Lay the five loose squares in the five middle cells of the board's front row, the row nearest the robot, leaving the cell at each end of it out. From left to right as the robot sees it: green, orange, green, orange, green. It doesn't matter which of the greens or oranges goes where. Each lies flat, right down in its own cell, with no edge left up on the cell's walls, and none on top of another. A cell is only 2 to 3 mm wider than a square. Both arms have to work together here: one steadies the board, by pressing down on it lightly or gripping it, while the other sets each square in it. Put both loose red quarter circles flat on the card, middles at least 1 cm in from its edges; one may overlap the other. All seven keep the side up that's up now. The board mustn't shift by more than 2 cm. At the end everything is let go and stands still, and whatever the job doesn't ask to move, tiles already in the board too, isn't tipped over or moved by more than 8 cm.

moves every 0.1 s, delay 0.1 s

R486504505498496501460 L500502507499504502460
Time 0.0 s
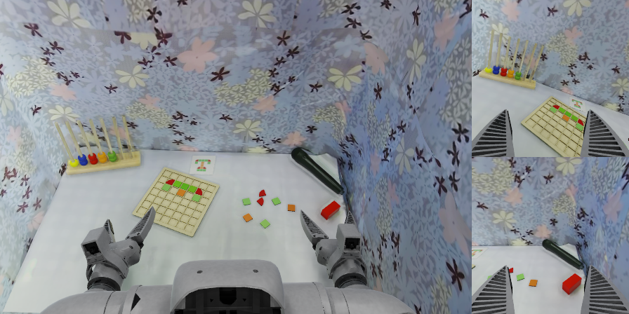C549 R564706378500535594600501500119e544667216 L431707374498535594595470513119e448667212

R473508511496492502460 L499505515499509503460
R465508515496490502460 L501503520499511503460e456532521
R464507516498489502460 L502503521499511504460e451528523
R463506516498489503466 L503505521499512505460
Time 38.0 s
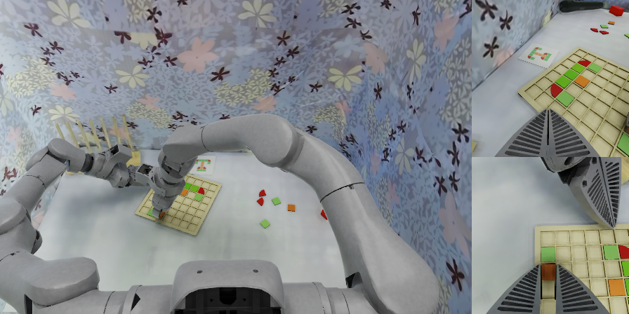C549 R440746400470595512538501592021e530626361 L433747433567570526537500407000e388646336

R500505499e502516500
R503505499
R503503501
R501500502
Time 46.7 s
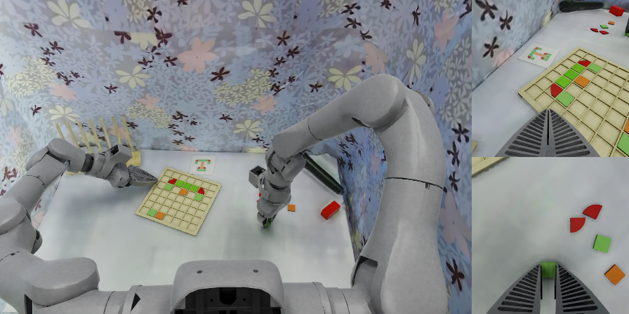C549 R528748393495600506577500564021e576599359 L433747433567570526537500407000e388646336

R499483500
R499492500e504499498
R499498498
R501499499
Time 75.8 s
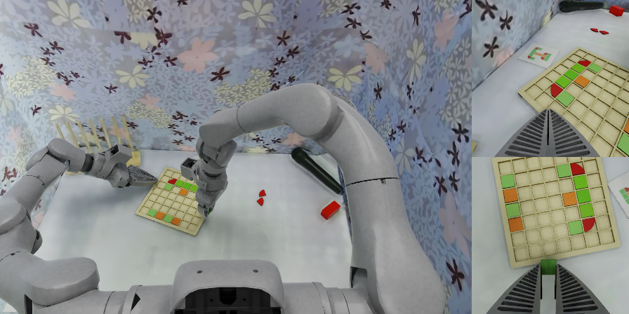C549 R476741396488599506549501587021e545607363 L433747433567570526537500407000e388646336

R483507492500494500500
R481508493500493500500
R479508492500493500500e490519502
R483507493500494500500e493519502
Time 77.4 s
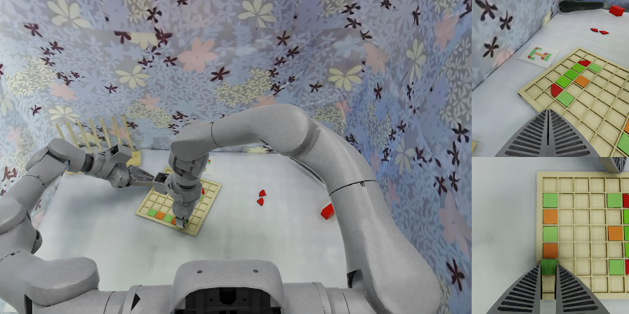C549 R461747391487599504536501593021e536621363 L433747433567570526537500407000e388646336

R503503501
R501502501
R501502500
hold
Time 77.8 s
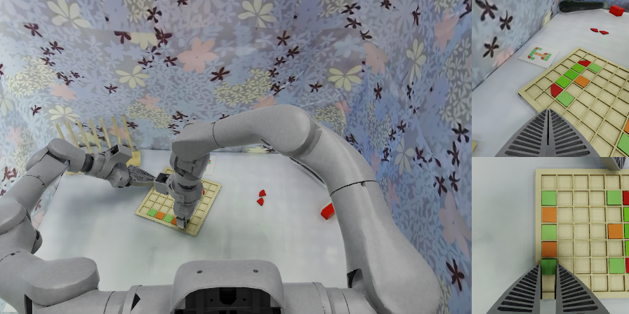C549 R462747391487599505536500593021e537622364 L433747433567570526537500407000e388646336

hold
hold
hold
hold
R500500501
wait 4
R500500500500499500514
R500500500500499500512
R500500500500500500508
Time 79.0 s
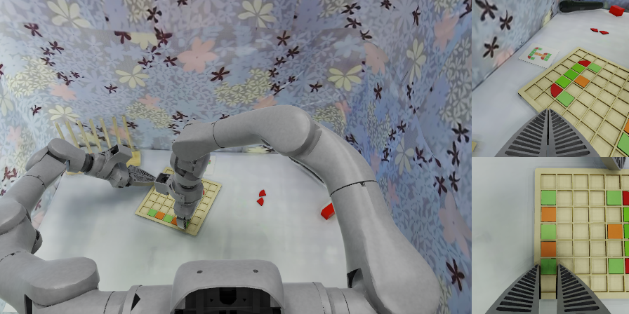C549 R462747391487599505535500594028e537622364 L433747433567570526537500407000e388646336

hold
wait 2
R502494499
R504487498
R510480497
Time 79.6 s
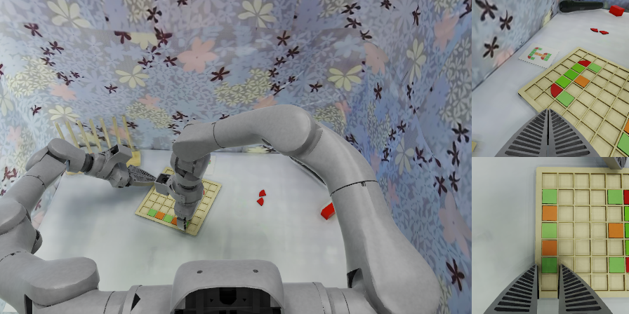C549 R463747390487599504535500594032e538621364 L433747433567570526537500407000e388646336

R516477496
R511484499
R503492502e509497501
R499497501e504501501
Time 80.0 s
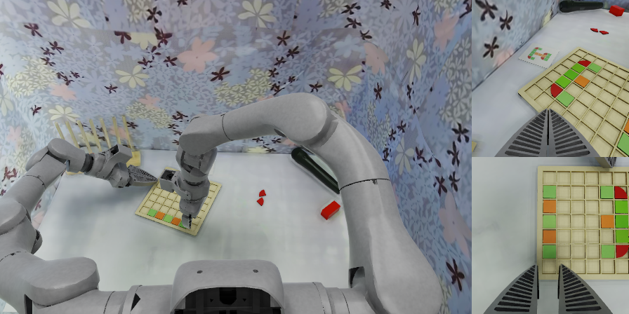C549 R466740389487599505535500594032e542615364 L433747433567570526537500407000e388646336

hold
hold
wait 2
R508500507500503500500e506500501
R525501522500512500500e518499502
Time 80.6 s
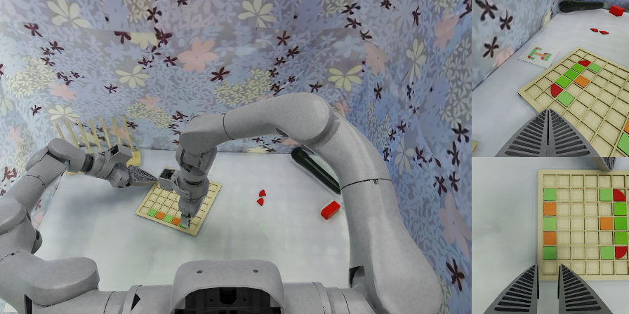C549 R467740389487599505536500593032e544616365 L433747433567570526537500407000e388646336

R550502539500525500500e533499503
R570501551500534500500e546500502
R586501553499539500500e553501499
R594502546498541499500e554501495
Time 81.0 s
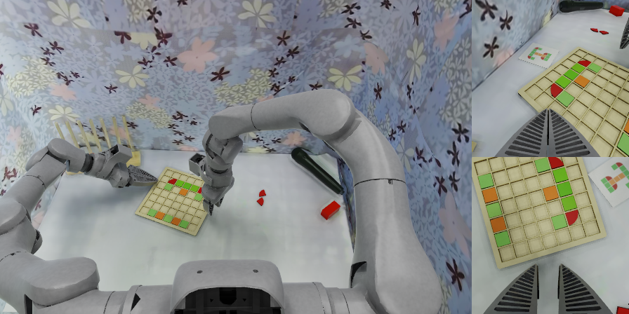C549 R489742404491599507566501575032e556616365 L433747433567570526537500407000e388646336

R591502534498538498500e549502492
R574501521498531499500e540501491
R547500512499520500500e526500493
R519498508500509500500e511499497
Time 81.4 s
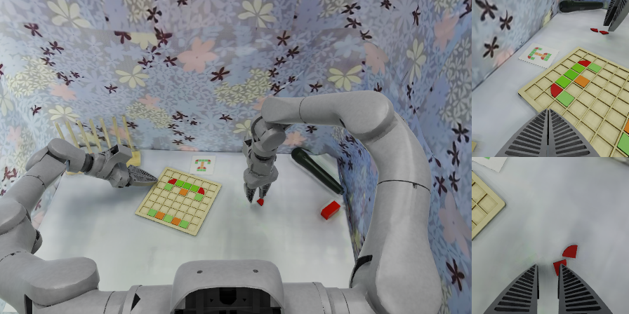C549 R522744414497600506593500537032e573617364 L433747433567570526537500407000e388646336

R503497505
R500498503
R499499501
R499499501
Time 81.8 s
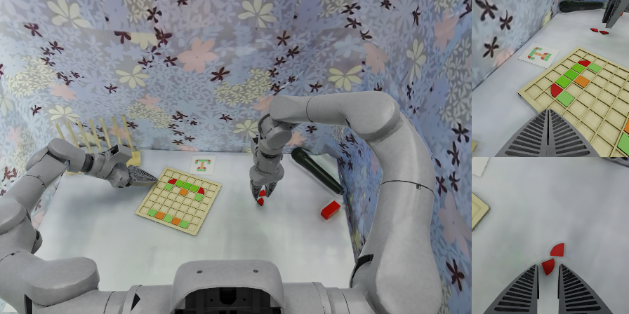C549 R525743416498600506595500533032e576617363 L433747433567570526537500407000e388646336

R499499501
R500499502
R500499502
hold
hold
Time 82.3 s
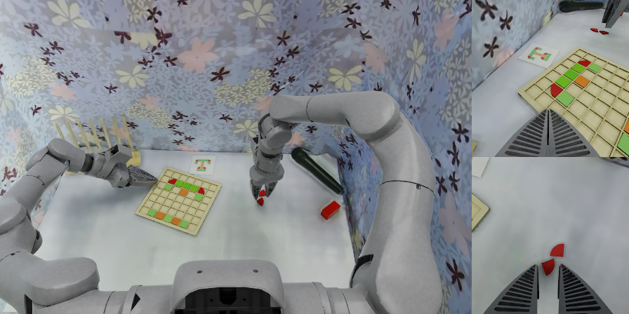C549 R525743416498600506595500532032e576617363 L433747433567570526537500407000e388646336

hold
R500505500
R499510500
R499514500
R500515499
R501513499
R501511499
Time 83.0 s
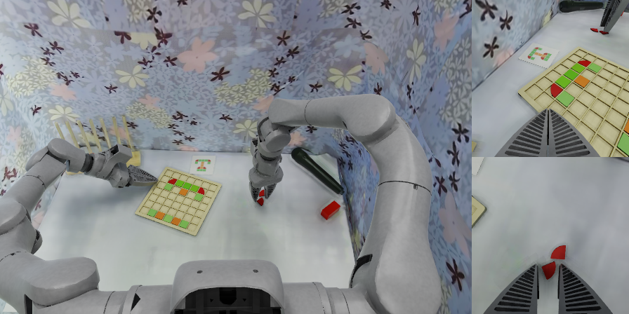C549 R524747416497600507595500532032e575619363 L433747433567570526537500407000e388646336

R501508499
R500506499
R500505500
R500504500
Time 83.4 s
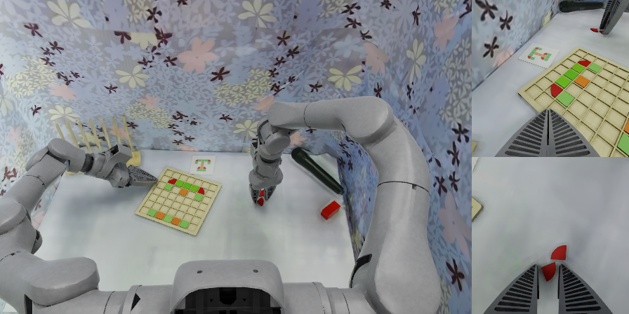C549 R524749416497600506595500532032e575620364 L433747433567570526537500407000e388646336

R501504500
R501503500
R500503499500499500481
R500503499500499500481
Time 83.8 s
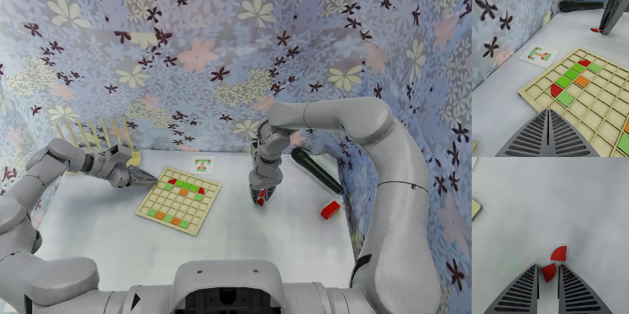C549 R524749417497600507595500532023e575621364 L433747433567570526537500407000e388646336

R500503499500499500490
R500502499
hold
R500502499
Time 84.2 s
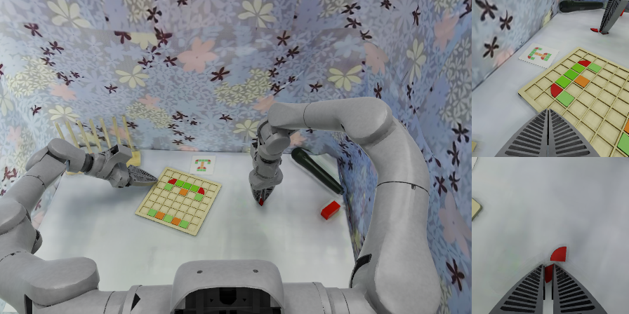C549 R524749417497600507595500532012e575620363 L433747433567570526537500407000e388646336

R500498499
R500494499
R500484499
R501476499e508490497
R500482500e507494497
R499492499
